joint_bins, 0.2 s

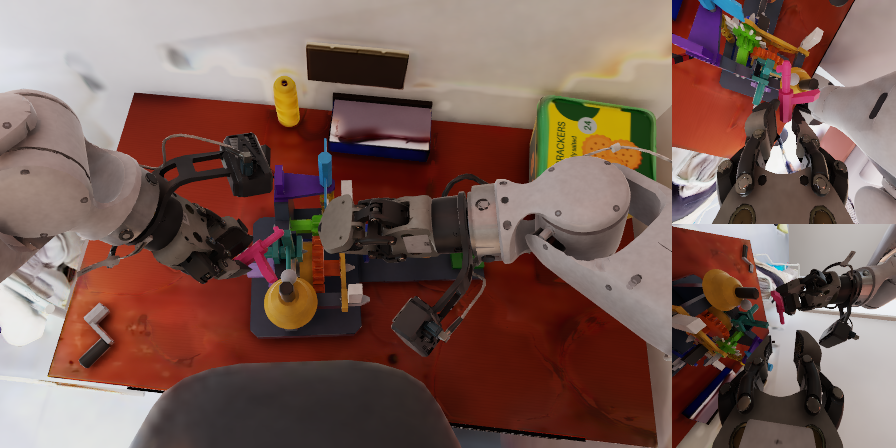R joints 79 -54 -66 -113 -58 5 -48, 356 -20 338, 3 94 -34, 9 33 94, 31. L joints -81 -60 60 -104 -63 -36 -57, 343 91 290, -5 -49 -87, -89 -38 27, 15. Camera 167 -24 852, 37 0 -93, 0 -100 0

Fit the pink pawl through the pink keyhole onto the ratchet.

131 128 127 128 118 134 128 68 129 123 121 129 133 124 131 0
